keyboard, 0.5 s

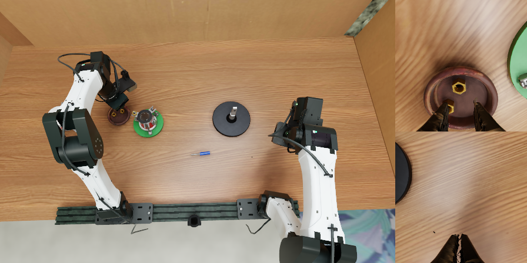R 278 733 228, 9 95 31, 95 1 -30, 0. L -316 834 396, 2 100 6, 75 2 -66, 23. Camera 907, -1 95 32, 100 1 0

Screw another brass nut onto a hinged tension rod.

L> a1 f16 q1 x1
